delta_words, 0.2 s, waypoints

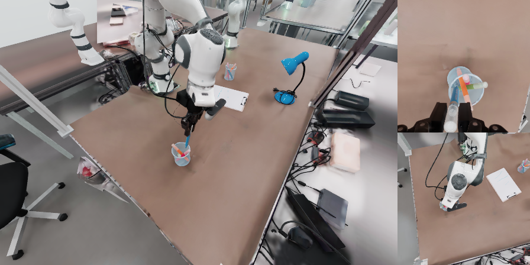R -39 496 403, -21 97 -11, -50 -21 -84, 15. Camera 699, 0 78 62, 100 0 0

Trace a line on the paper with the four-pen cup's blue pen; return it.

R left 9 down 30 away 1 tipaway 0 close 15
